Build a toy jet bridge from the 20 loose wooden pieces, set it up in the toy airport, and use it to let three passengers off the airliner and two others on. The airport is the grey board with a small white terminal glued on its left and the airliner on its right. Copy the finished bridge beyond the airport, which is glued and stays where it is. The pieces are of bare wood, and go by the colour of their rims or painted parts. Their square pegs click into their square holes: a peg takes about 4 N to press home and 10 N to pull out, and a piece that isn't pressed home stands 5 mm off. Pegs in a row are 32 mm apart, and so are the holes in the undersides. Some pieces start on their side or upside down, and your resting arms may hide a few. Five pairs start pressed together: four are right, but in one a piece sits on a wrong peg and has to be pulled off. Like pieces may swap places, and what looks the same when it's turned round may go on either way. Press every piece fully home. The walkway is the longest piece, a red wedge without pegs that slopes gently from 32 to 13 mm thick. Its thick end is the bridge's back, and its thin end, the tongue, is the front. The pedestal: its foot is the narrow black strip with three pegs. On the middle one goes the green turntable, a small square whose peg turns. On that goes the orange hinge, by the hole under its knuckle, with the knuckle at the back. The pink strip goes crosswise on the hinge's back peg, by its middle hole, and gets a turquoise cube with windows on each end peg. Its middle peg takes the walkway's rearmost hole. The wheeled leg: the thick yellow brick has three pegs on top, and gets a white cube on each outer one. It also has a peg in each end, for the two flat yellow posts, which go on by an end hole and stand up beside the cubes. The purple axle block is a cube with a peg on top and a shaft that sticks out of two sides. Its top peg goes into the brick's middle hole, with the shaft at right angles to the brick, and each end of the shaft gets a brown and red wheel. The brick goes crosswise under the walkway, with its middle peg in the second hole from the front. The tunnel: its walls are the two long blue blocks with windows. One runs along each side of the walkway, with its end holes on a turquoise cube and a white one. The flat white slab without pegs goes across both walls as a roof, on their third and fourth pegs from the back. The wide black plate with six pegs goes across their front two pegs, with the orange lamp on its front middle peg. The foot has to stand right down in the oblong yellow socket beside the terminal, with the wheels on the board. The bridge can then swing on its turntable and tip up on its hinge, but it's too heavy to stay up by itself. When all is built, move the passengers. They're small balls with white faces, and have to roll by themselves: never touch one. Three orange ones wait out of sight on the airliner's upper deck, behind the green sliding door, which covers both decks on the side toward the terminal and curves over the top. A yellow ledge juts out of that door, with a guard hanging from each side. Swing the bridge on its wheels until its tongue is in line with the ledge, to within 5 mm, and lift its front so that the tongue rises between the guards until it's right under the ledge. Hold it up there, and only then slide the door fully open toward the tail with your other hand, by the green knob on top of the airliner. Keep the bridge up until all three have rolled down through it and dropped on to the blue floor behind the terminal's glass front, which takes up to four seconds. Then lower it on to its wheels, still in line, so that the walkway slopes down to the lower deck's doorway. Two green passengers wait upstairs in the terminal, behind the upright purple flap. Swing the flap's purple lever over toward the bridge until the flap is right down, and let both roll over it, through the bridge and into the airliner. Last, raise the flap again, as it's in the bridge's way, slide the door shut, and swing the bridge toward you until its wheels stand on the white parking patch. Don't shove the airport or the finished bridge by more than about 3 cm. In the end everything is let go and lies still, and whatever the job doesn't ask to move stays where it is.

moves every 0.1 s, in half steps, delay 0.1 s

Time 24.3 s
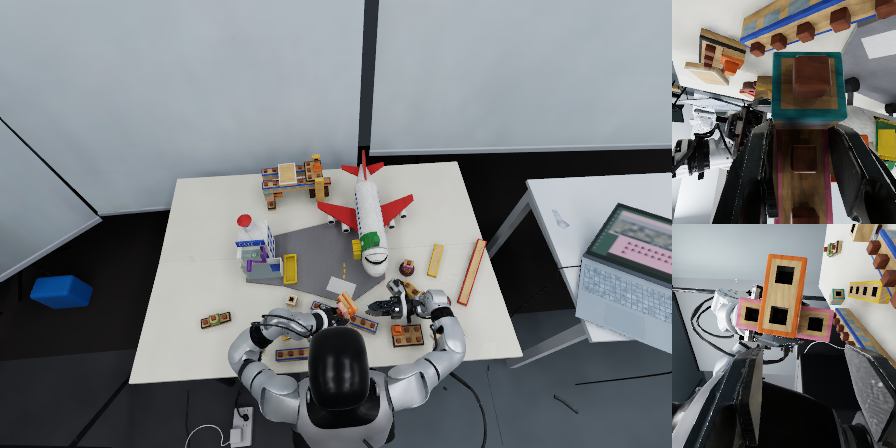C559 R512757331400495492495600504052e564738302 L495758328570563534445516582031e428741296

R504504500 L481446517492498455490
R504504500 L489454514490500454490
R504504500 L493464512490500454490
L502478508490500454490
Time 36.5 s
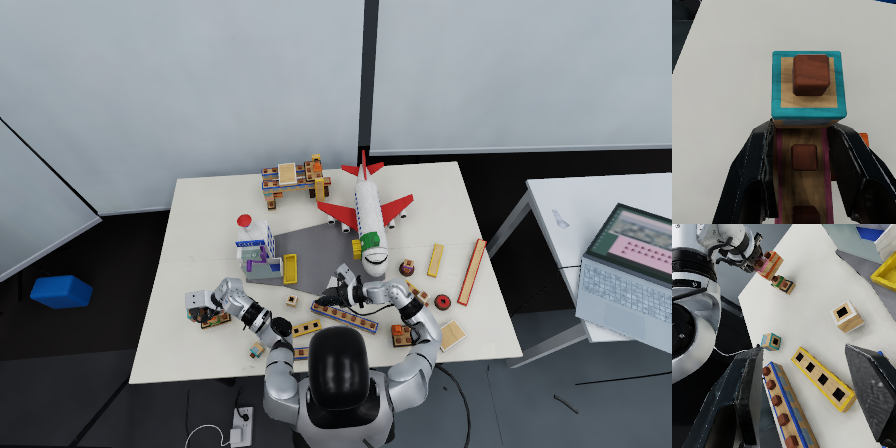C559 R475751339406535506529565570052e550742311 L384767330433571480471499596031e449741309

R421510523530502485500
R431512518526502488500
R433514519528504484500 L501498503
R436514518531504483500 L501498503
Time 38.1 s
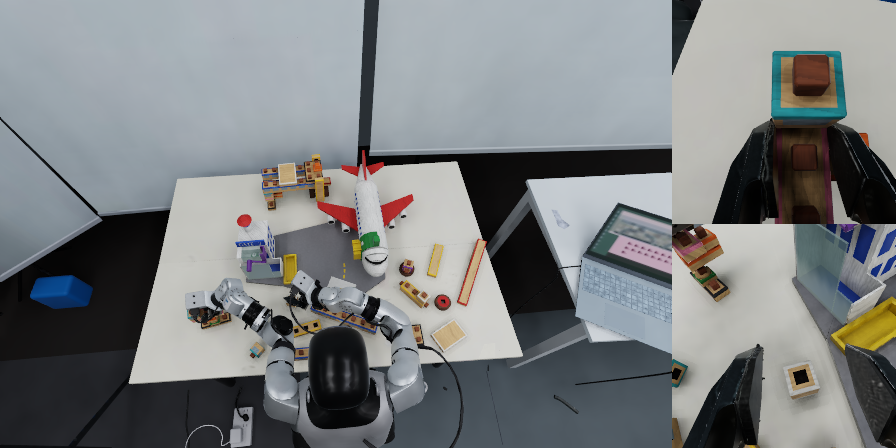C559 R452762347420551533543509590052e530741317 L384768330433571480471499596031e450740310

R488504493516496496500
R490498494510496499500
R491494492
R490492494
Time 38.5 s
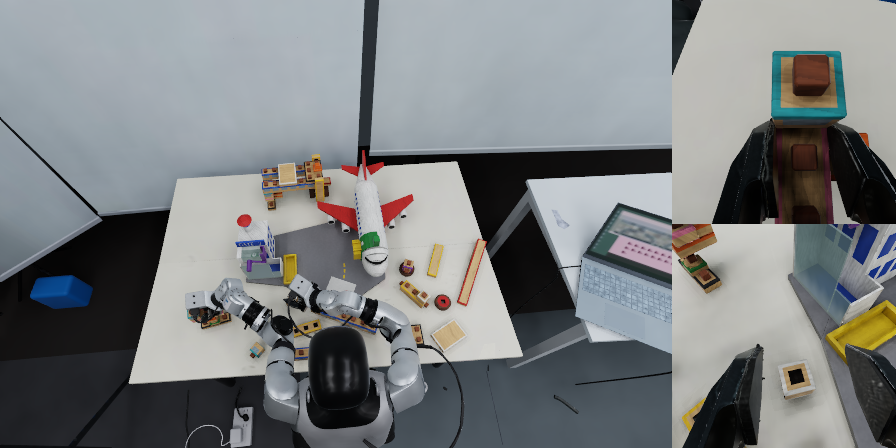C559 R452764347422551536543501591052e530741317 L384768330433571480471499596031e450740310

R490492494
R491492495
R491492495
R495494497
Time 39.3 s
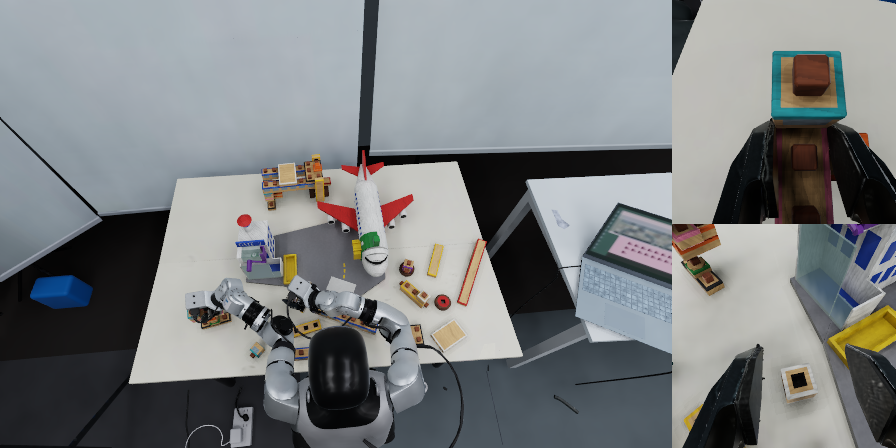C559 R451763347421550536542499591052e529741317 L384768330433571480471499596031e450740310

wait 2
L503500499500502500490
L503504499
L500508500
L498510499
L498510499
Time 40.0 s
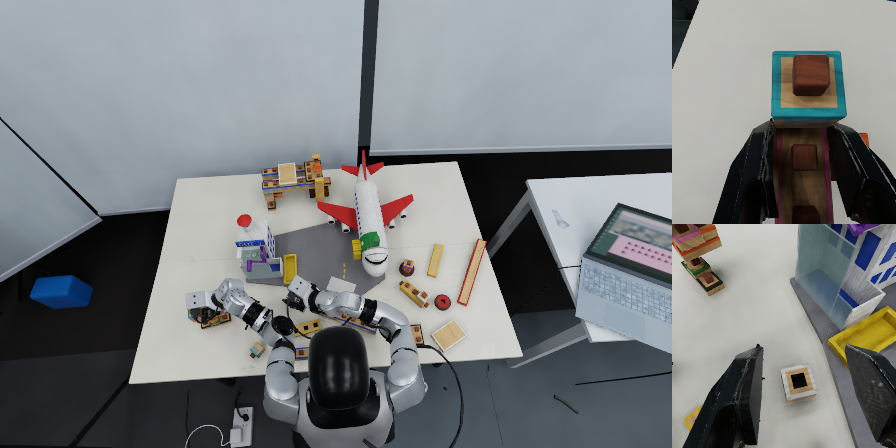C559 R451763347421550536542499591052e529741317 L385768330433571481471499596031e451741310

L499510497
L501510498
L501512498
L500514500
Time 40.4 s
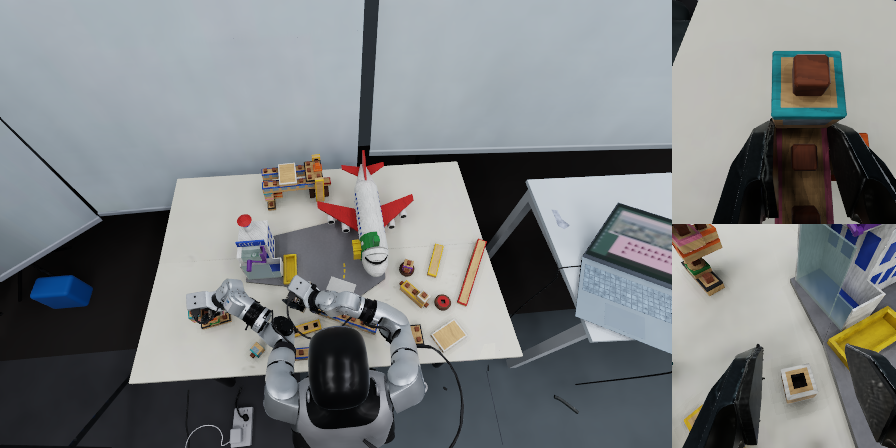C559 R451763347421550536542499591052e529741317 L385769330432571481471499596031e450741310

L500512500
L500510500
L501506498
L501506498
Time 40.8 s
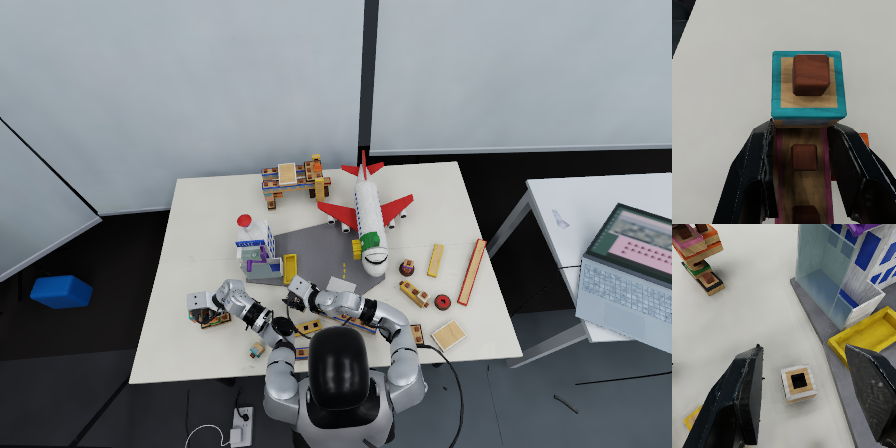C559 R451763347421550536542499591052e529741317 L385770330432571481471499596031e450742309

L499506497
L499506497
L499504497
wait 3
L503508499
L504514500498502499490
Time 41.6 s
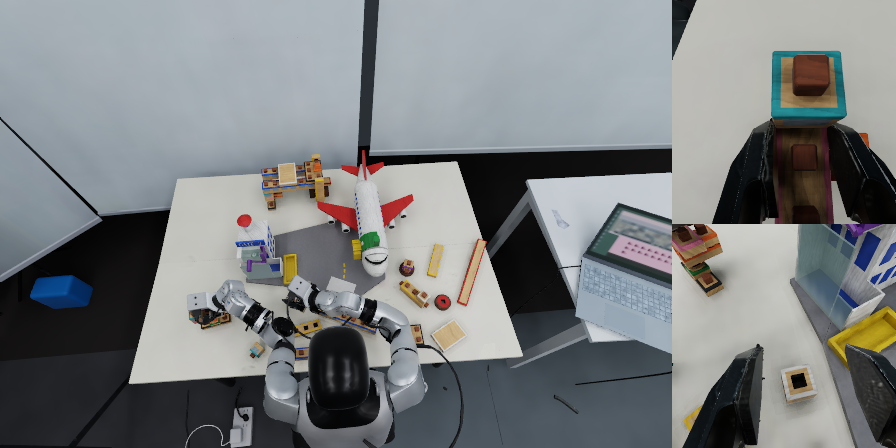C559 R451763347421550536542499591052e529741317 L385770330432571480471500596031e450742309

L505516499
L507520500496502495490
L508522498496502495490
L510524499494504494490
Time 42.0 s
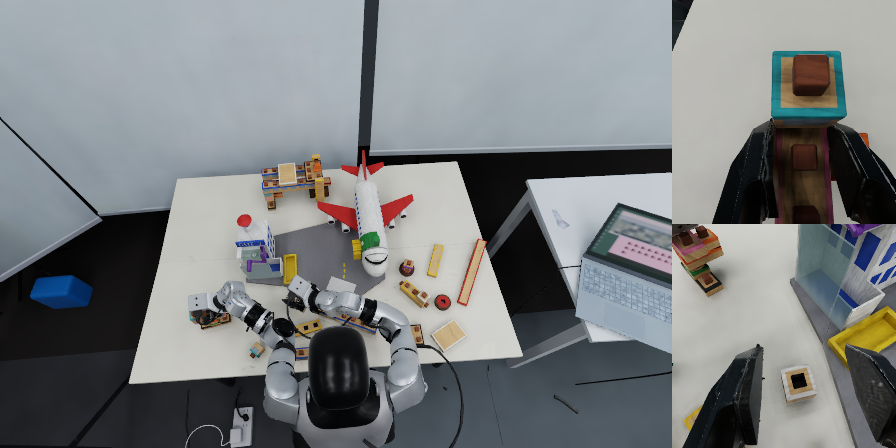C559 R451763347421550536542499591052e529741317 L385772330432571480471499596031e451743309

L510522499496504495490
L508522498496502495490
L508520498496502495490
L508520498496504495490
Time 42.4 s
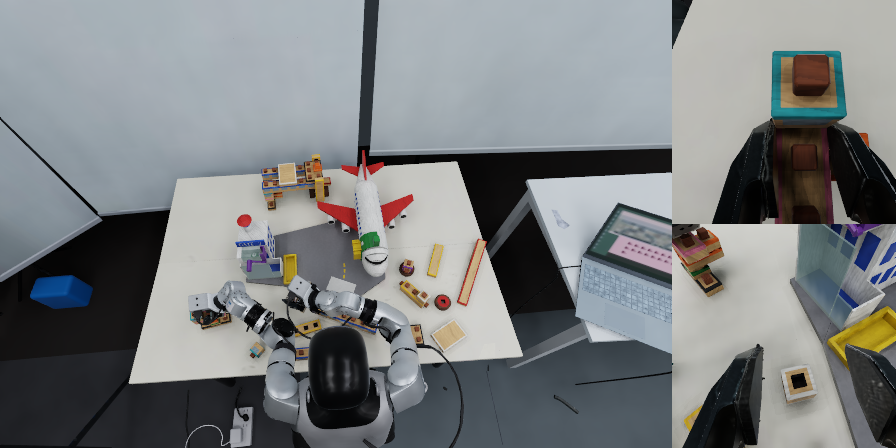C559 R451763347421550536542499591052e529741317 L385772330432571480471499596031e451743309

L508520498496504495490
L510520499496504495490
L508520498496504495490
L508520498494504494490
L508520498494504494490
R519510511 L505490499498504496490
R538522522 L502460497500504500490
R550528530 L499436497501502503490
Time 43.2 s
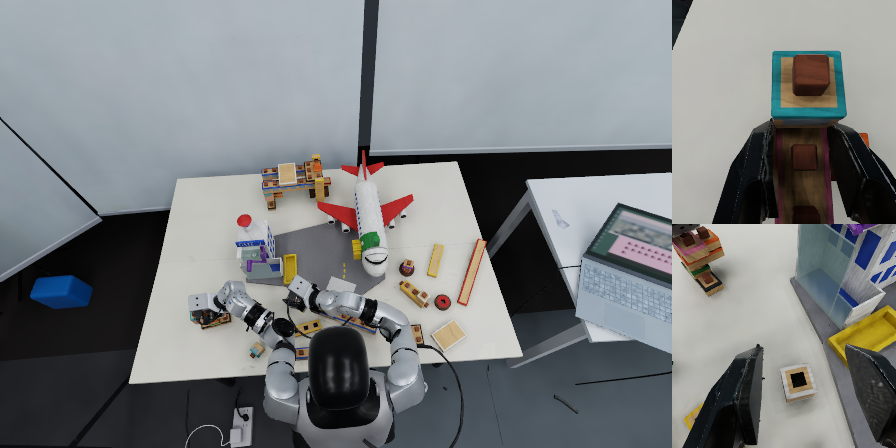C559 R452763347421550536542500591052e531741317 L385771330433571480472500596031e451743309

R557534534 L498440496504512509490
R559538535 L501458494505524512490
R552534531 L503476490503526511490
R552534531 L506480497504528509490
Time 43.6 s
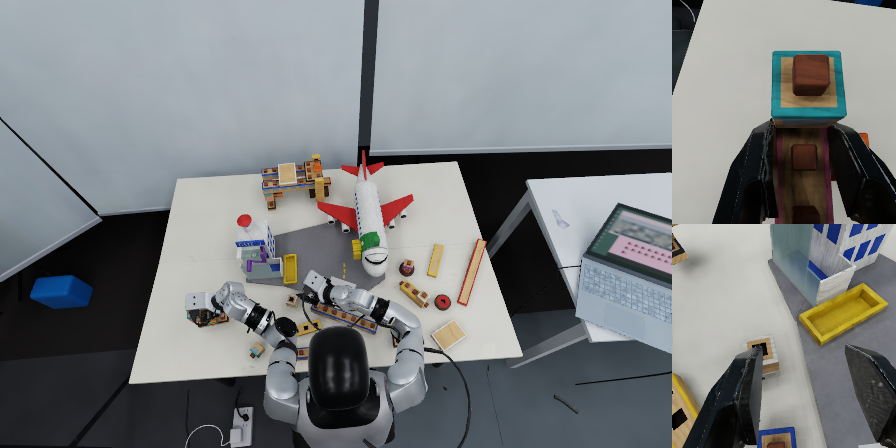C559 R462768353421550536542500591052e538742316 L386764329429569487479498598031e452743309

R558536532 L507482500506532510490
R555534533 L509484501504530509490
R554534530503498499500 L510484499504530509490
R558536532 L511484502507534509490
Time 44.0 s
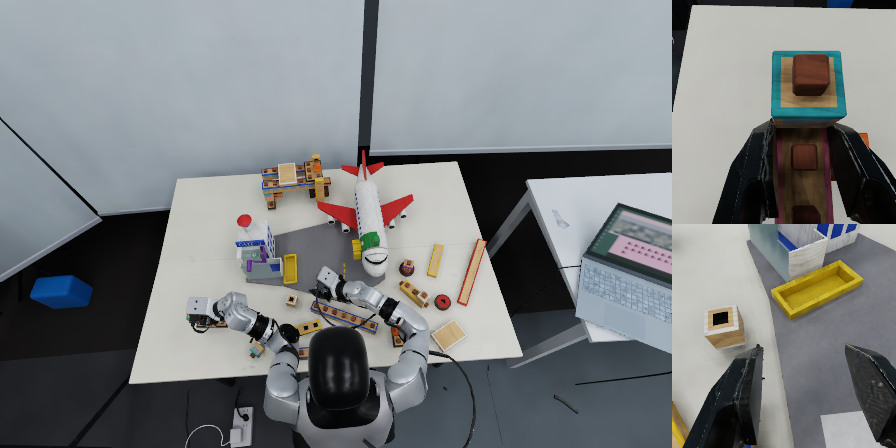C559 R471773359421549536541501591052e543742314 L386763327425566499496496600031e453748306

R556536531 L510488499505530508490
R535522519 L514486504507534509490
R517512507 L515482502507538511490
R509508501 L521480503509542512490
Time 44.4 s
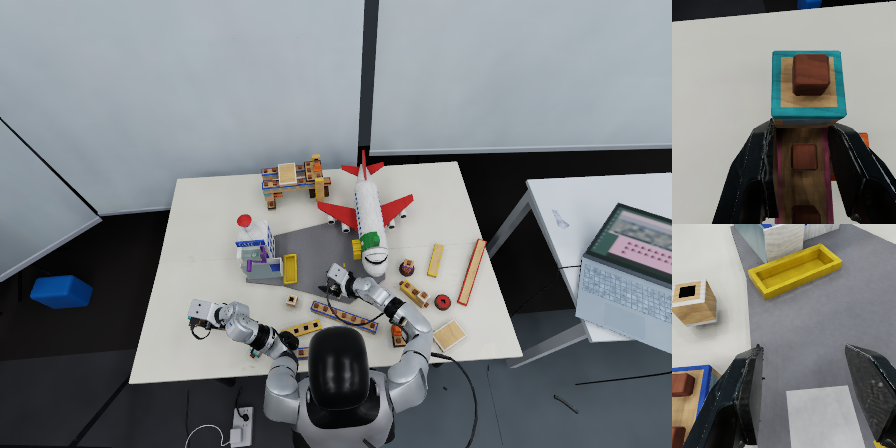C559 R477777363420548536541500591052e545743313 L388762326424563515514494599031e452753301

R507508500 L526478506510544511490
R507508500 L536478514511546509490
R505508499 L544474524515550506490
R505506499 L556478531517552503490
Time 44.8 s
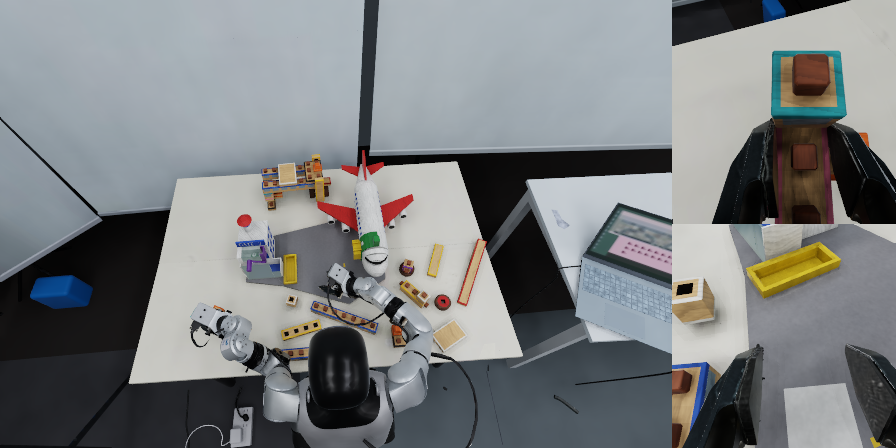C559 R478777363420549536541500591052e545743313 L392759326425557534538494592031e446758291

R505504499 L554480527515548502490
L556480526514544504490
L560480528514544504490
L565480532514542504490
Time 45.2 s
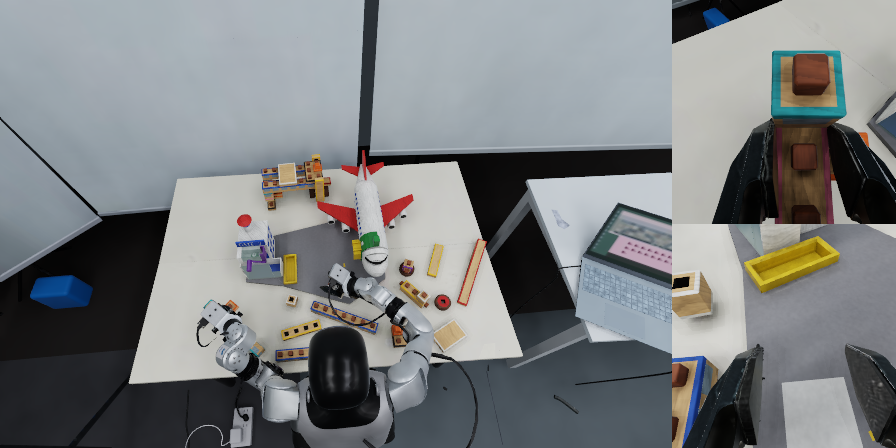C559 R479778363421549536541500591052e545743313 L402757331438553558562488577031e442761283

L568482534513544501490e485504466
L571480537513542501490e483502469
L574482539514540499490
L554484530513526498490
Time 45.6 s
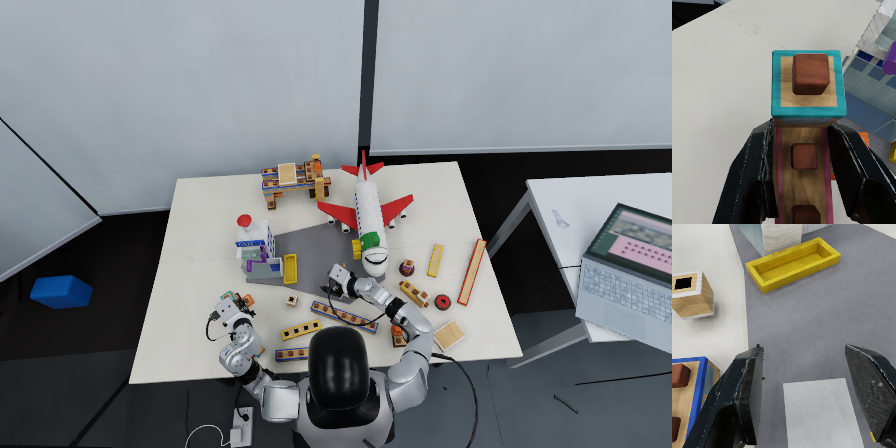C559 R478778363421549536541500591052e545743313 L415754337456548576581485557031e440761279

L547486526510522499490
L550486530511524497490e485496486
L546488528509524496490e477494480
L549488531509524496490
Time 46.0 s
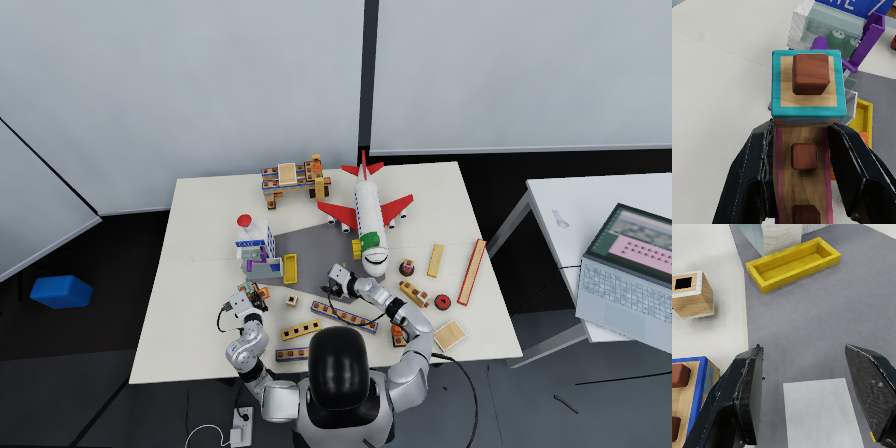C559 R478778363421549536541499591052e545743313 L426753343471544585590481540031e440761279

L555484537512524495490
L548488533510522494490
L547490535510520494490e491494504
L551488540510520492490e490492508
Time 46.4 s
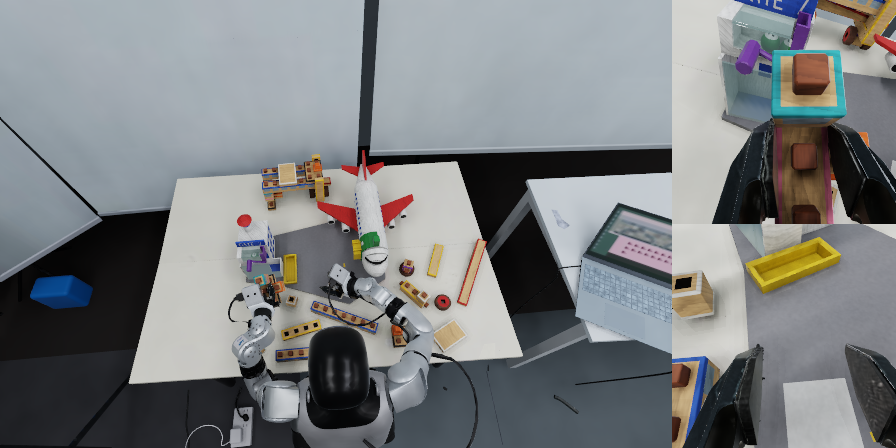C559 R479778363421549536541499591052e545743313 L437751349487539591595478523031e439760279

L552486542510520492490
L551488547510516487490
L547488551511512486490
L548488556510510483490
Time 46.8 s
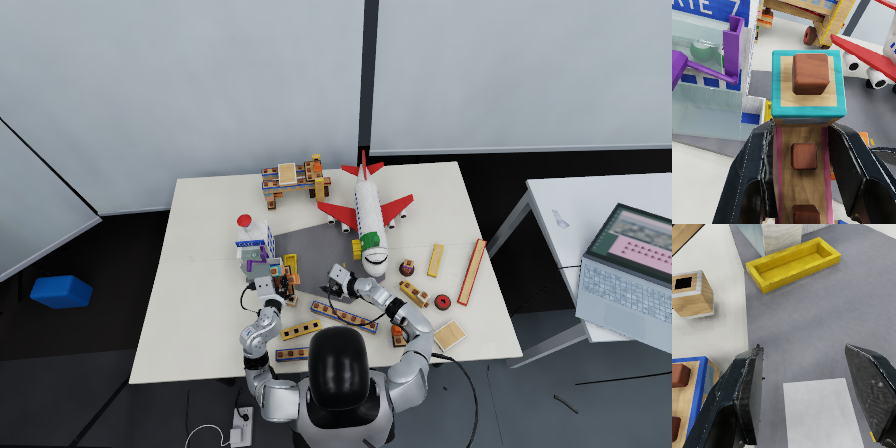C559 R479778363421549536541499591052e545743313 L448749357503535593596473508031e439759283

L531498565499502486490
L516508575488494488490
L502514564485490491490
L486524552477490503490
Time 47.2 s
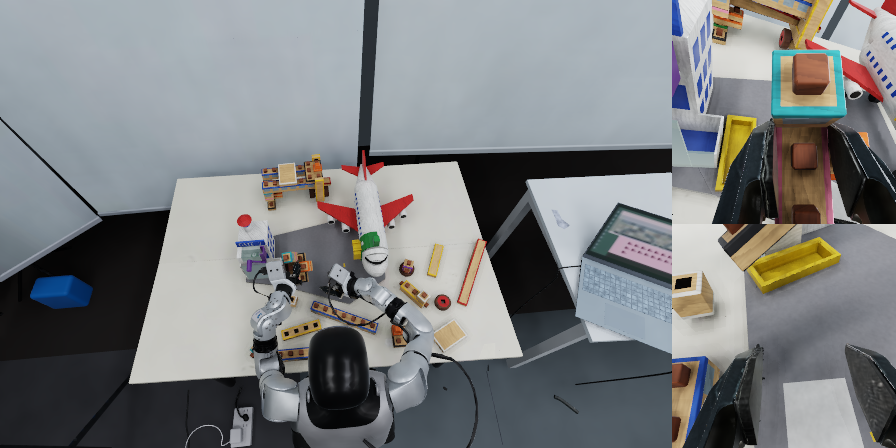C559 R479778363421549536541499591052e545743313 L456749368509537593594466504031e443756292

L472526544471492513490
L465528540466496522490
L462530533465498524490
L462532529464498525490
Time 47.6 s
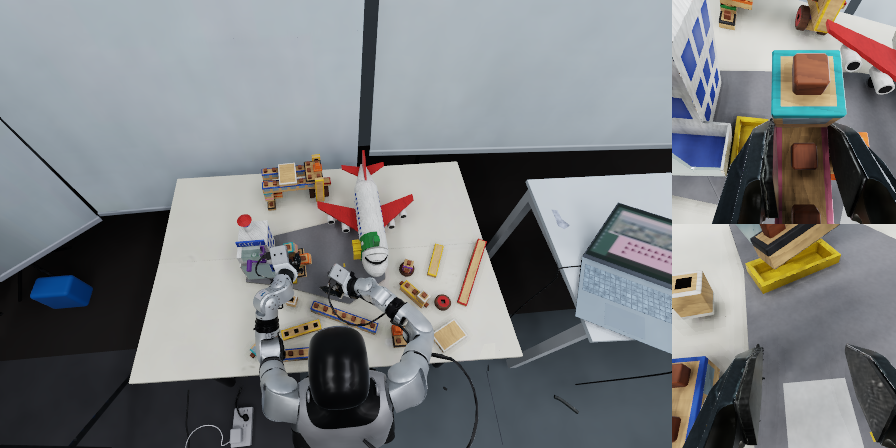C559 R479778363421549536541499591052e545743313 L454754376503552585597477510031e443749301

L465528528468500523490
L473520519477498515490
L478518513485498510490
L486514512490498506490
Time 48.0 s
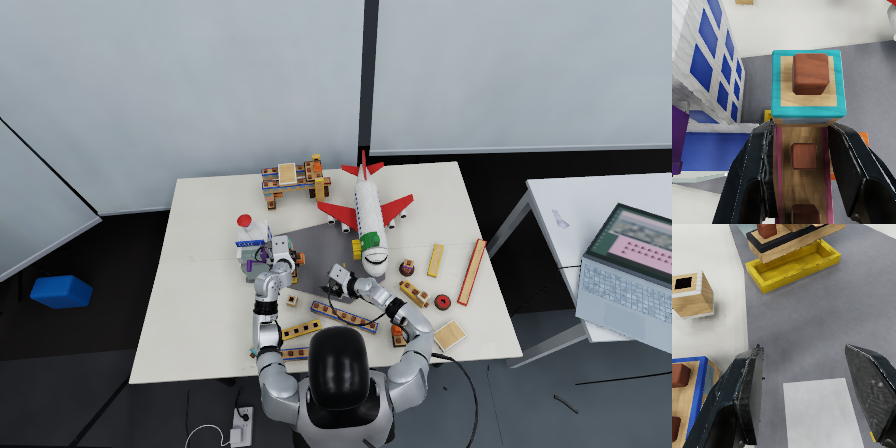C559 R479778363421549536541499591052e545743313 L450760380495567574599494512031e442740307

L485508514494498506490
L485502514496496502490
L488498512499498502490
L491496511
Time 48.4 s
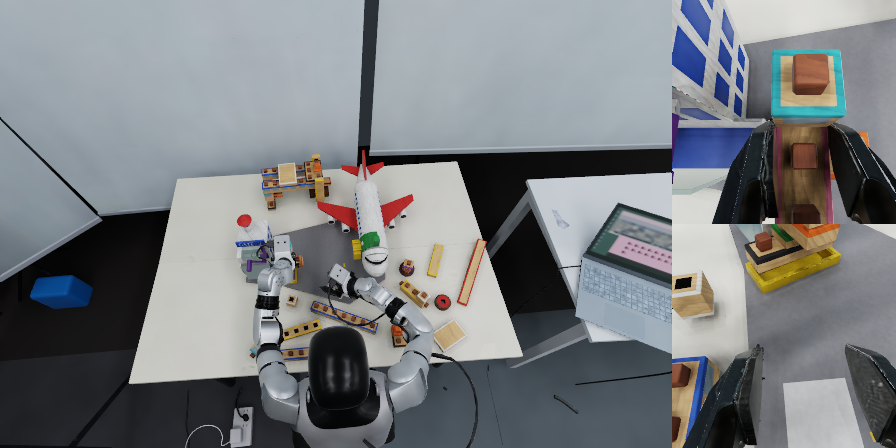C559 R479778363421549536541499591052e545743313 L448764381492572569599500511031e443737309

L494496510505498496490
L495494509508496495490
L493492508508496495490
L496488507505496496490
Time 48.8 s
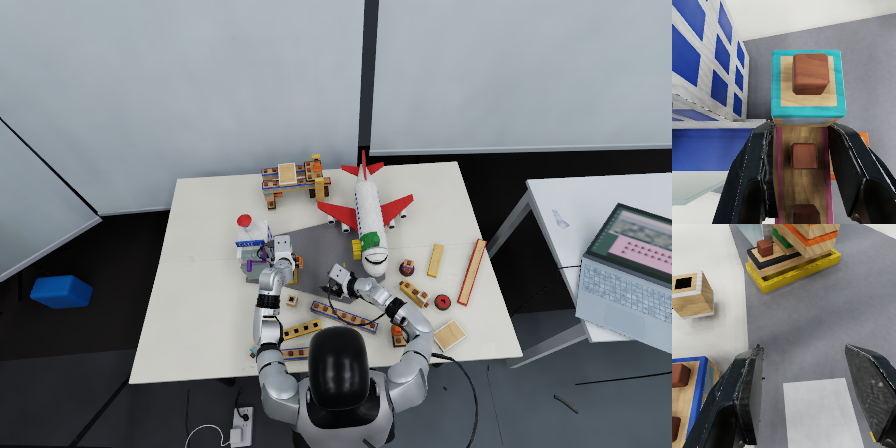C559 R479778363421549536541499591052e545743313 L448767381492573568599501511031e443737309

L498480511508498495490
L498480508508498495490
L499480509508498495490
L498480508508496495490
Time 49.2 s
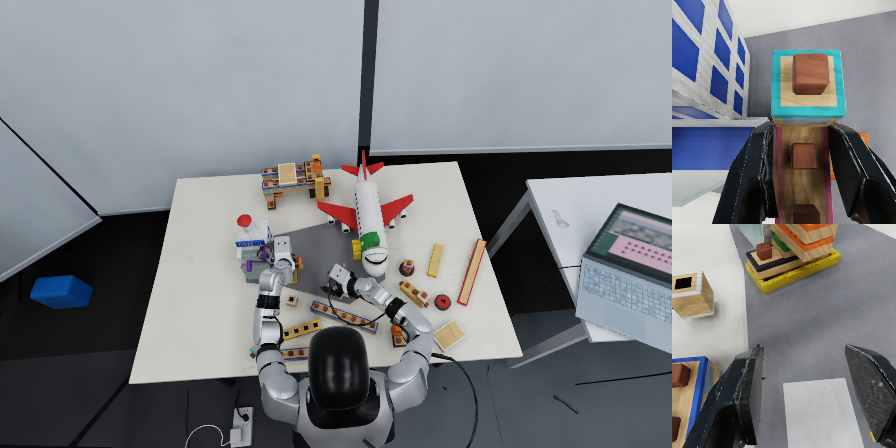C559 R479778363421549536541499591052e545743313 L448767381492572569599501511031e443738309

L496484507505496496490
L499486506
L502492504
hold
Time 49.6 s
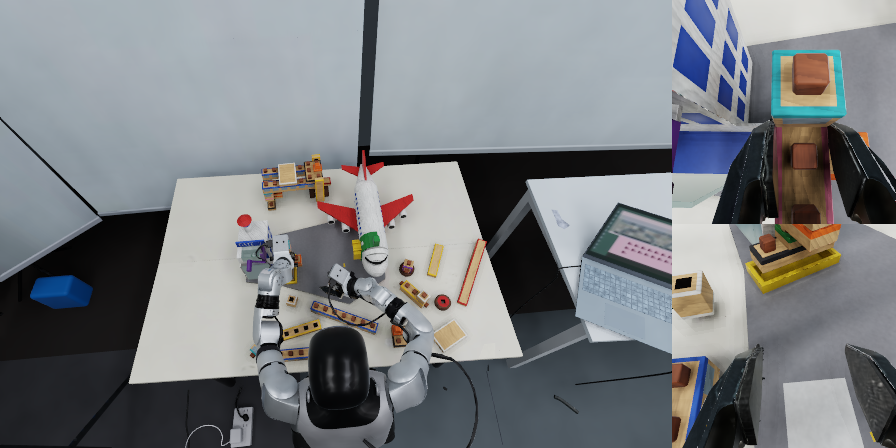C559 R479778363421549536541499591052e545743313 L447765382492571570599499512031e443737309

hold
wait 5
L498502499498498499490
L498506499
L498510499
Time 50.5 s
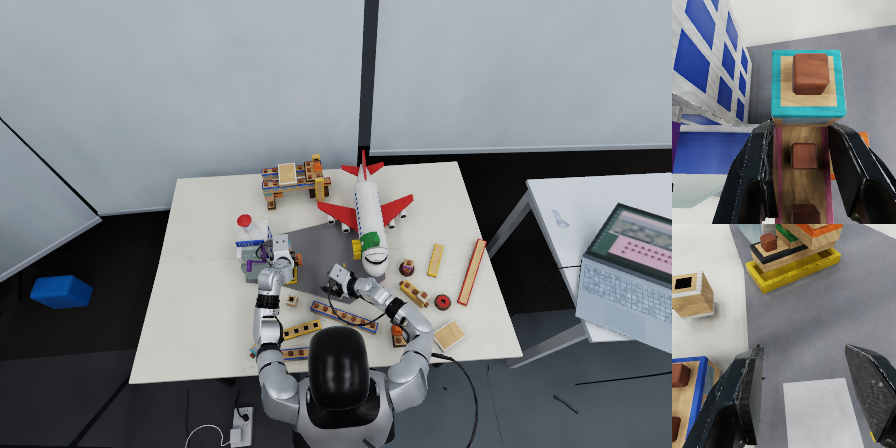C559 R479778363421549536541499591052e545743313 L447765382492571570599499513031e443737309

L500510500
L500512500
L499514497
L500514496
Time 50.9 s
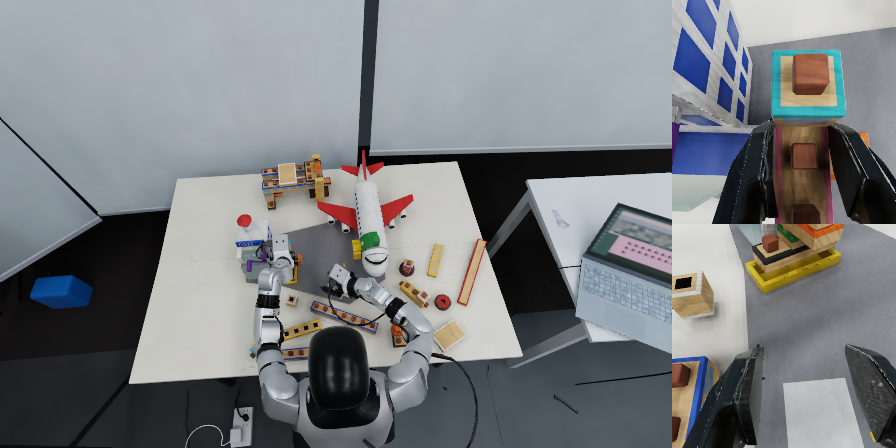C559 R479778363421549536541499591052e545743313 L447765382492571570599498514031e443737309

L500514496
L499514497
L501510498
L501508498
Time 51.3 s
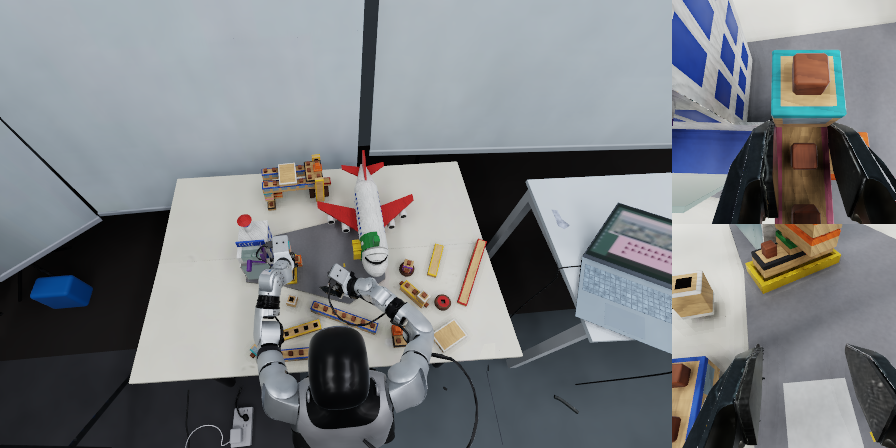C559 R479778363421549536541499591052e545743313 L447767382492571570599498514031e443738309

L501508498
L501508498
L501508498
L499506497
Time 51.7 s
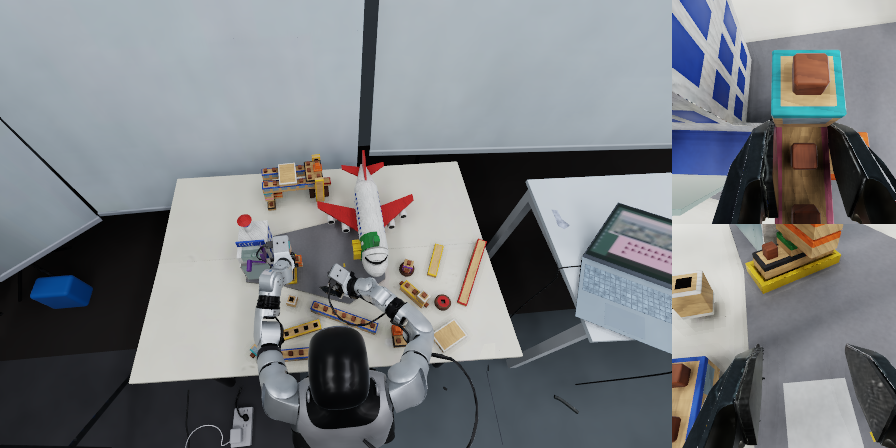C559 R479778363421549536541499591052e545743313 L447767382492571570599498514031e443738309

hold
hold
hold
hold
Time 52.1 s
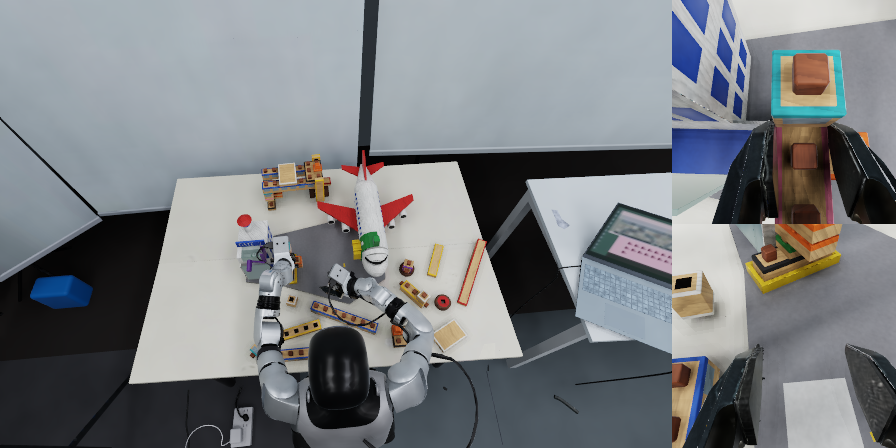C559 R479778363421549536541499591052e545743313 L447768382492571570599498514031e443739308

L500506500
L500512500
L500516500
L500514500
L500512500
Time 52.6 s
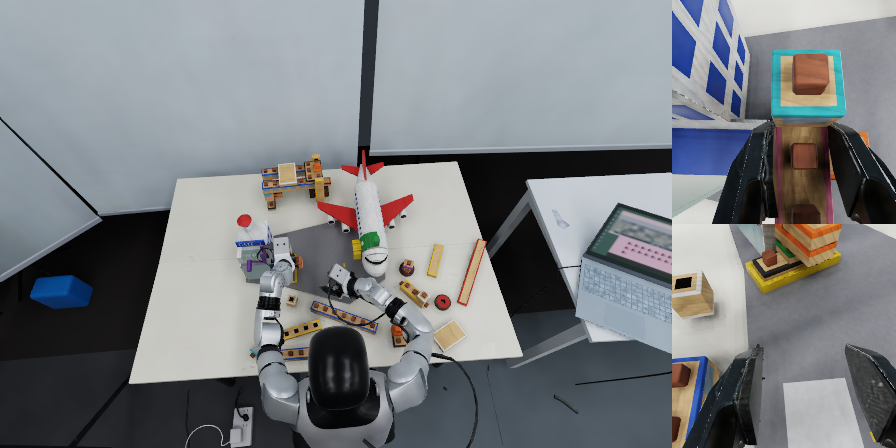C559 R479778363421549536541499591052e545743313 L447769382492571570599498513031e443739308

L499510502
L502508501498508499490
L502504501500516500490
L504500500500522500490
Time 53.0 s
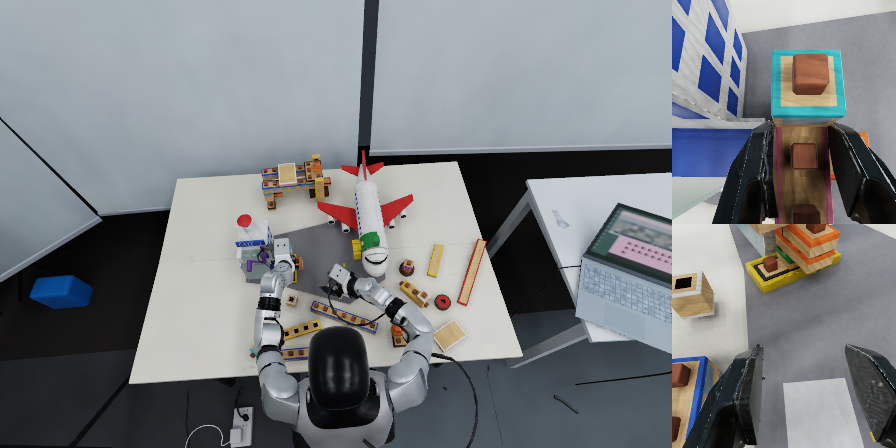C559 R479778363421549536541499591052e545743313 L447771382494571570599498511031e443739308

L504500500500524500490
L504500500499526502490
L504500500500524500490
L503500499499524502490
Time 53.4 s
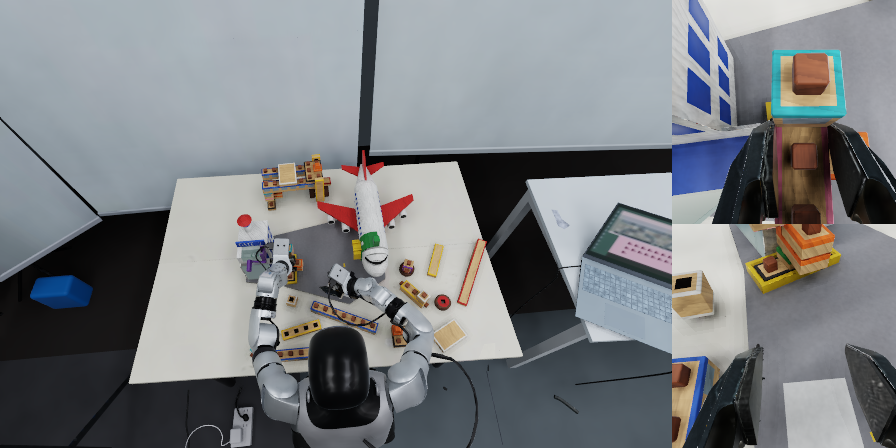C559 R479778363421549536541499591052e545743313 L448771382504571570600498496031e440738307

L504500500500524500490
L502500501498516499490
L500500500498506499490
hold
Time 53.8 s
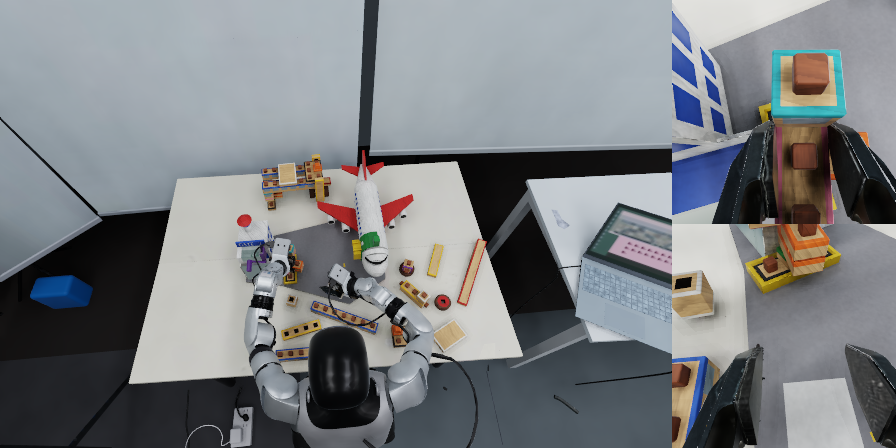C559 R479778363421549536541499591052e545743313 L449771382512571569599499484031e438736307

hold
hold
L497500501500500500514
hold
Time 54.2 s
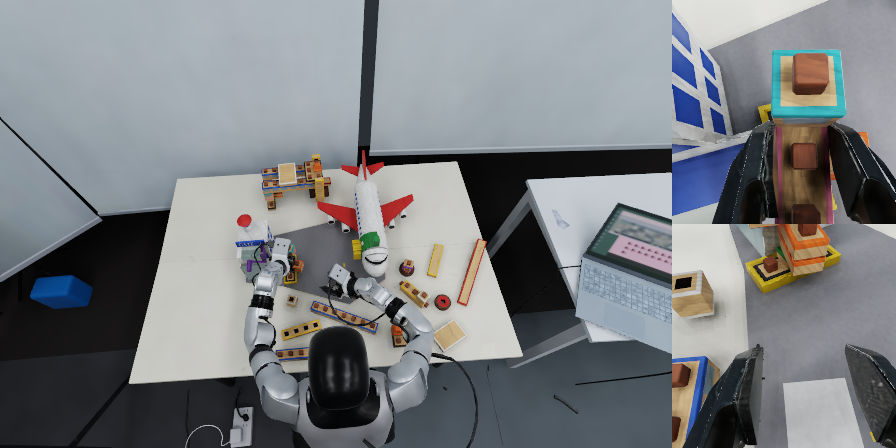C559 R479778363421549536541499591052e545743313 L449771382512571569599498484032e438735307

L497500501500500500496
L498500499500500500490
L497498501500500500494
L497498501
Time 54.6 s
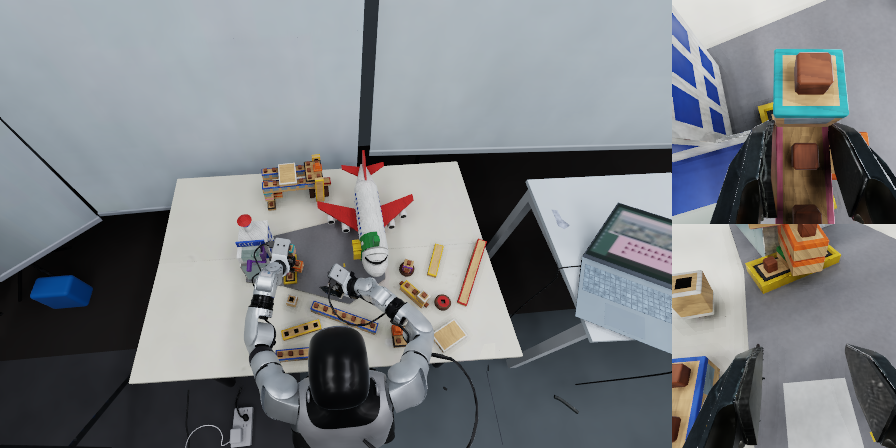C559 R479778363421549536541499591052e545743313 L449771382513571569599498484032e438735307

hold
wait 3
L500496500
L500492500
L502490501
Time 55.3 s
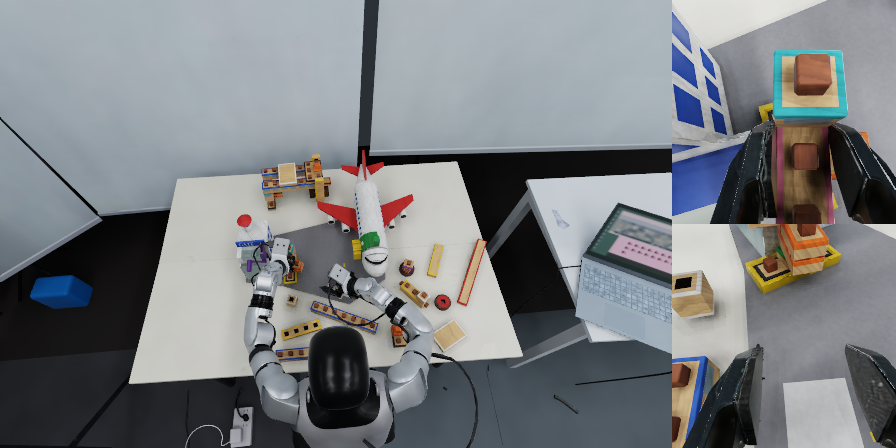C559 R479778363421549536541499591052e545743313 L449771382513571569599498484032e438735307

L502488501
L502490501
L502494501
L502494501502500501521
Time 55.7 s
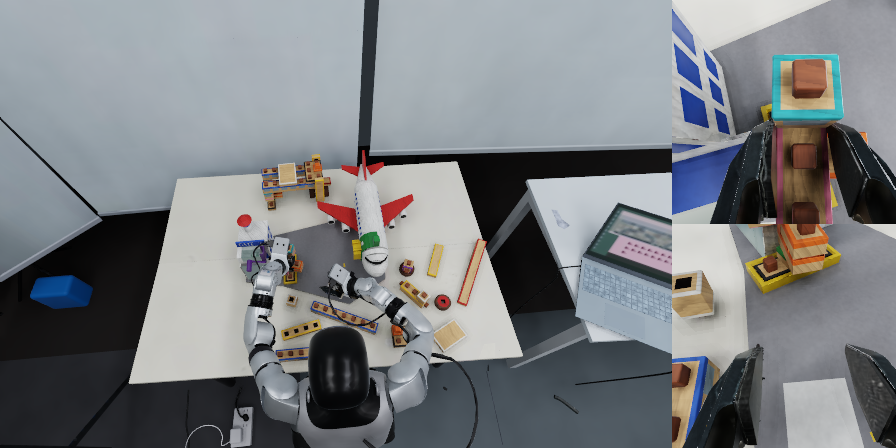C559 R479778363421549536541499591052e545743313 L448770382512572569599499484032e438735308

L502494501503500499521
L503494502503500499513
hold
L501504498
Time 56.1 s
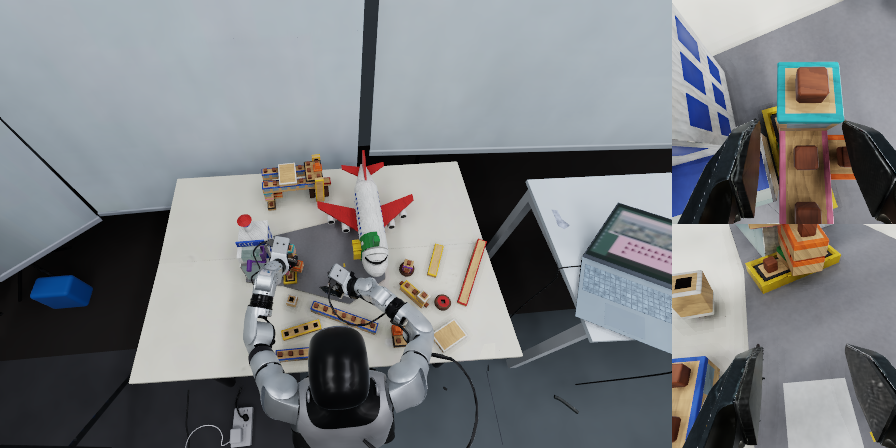C559 R479778363421549536541499591052e545743313 L448769382512571570599500484052e438735307

L504504498
L503504499
R501454498 L501478491
R504408498 L498454480
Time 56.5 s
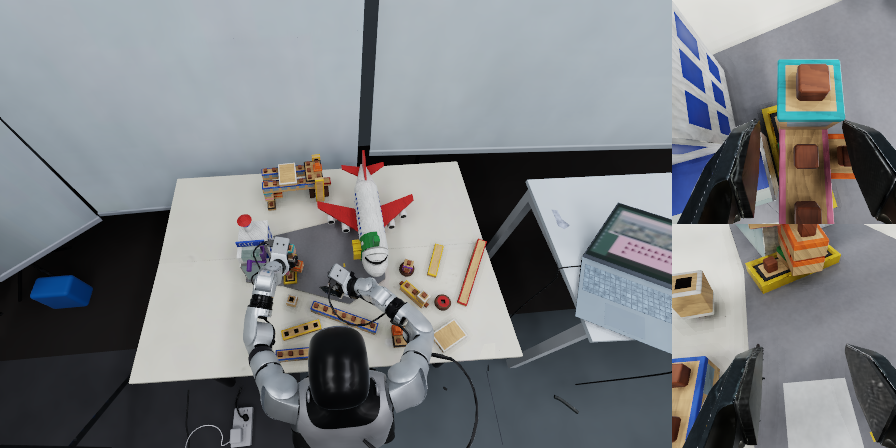C559 R479778363421550536541499591052e546742313 L448769382512571570599499484053e438735307

R512390491 L499444462
R515400483 L500450449503500499500
R521414480 L503454444505502499500
R536428475 L506468434513504498500
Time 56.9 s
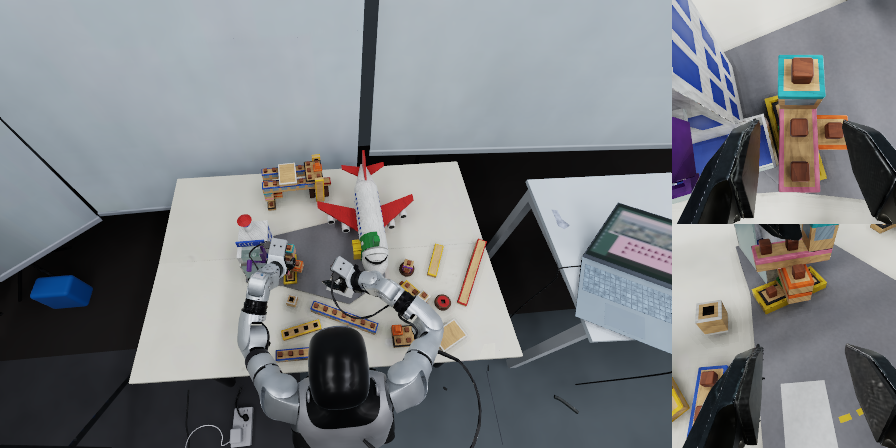C559 R482762362421550536541498591052e552735314 L448762375512571570599499484053e434736304

R552444471 L506484427515504498500
R563454468 L507496421518504497500
R538468476 L505486452515502498500e472524449
R539476477 L507496453515504498500e470518440
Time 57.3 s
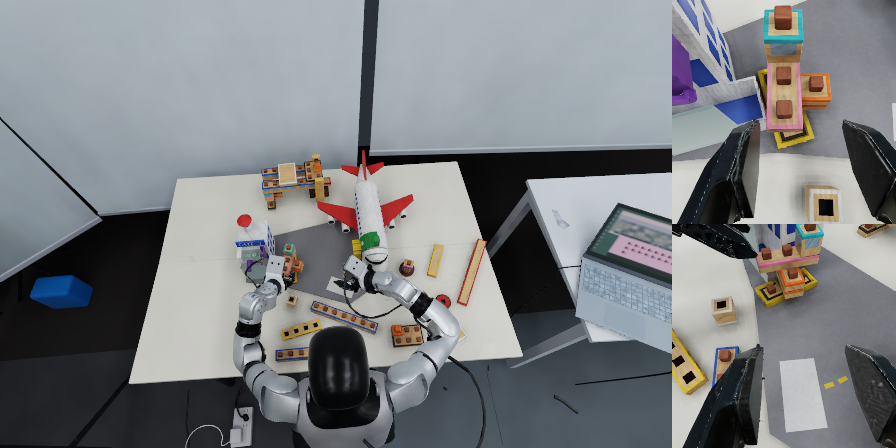C559 R492754358422551537542498591052e561729310 L448761363513566574598499483053e430745294

R552486475497500501500 L509512445515504498500
R575484472 L515528428516506496500
R544482480 L507504457515502498500
R545484487498502496500 L504506463517502499500
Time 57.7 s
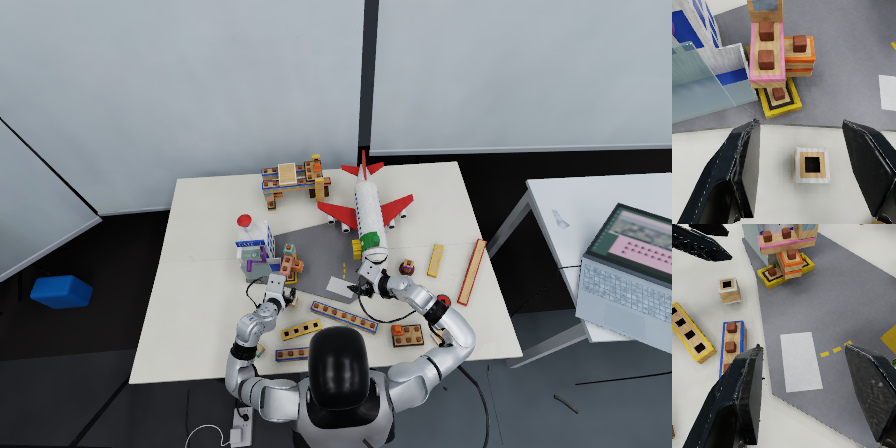C559 R502753353423553536542499591052e568725303 L450765352517561578598498480053e426750281

R556486489493506491500 L500522456514502499500
R582494488490510485500 L502542438514502499500
R553496489492506493500 L500516465515502502500
R551494496490508489500 L502516485513500501500
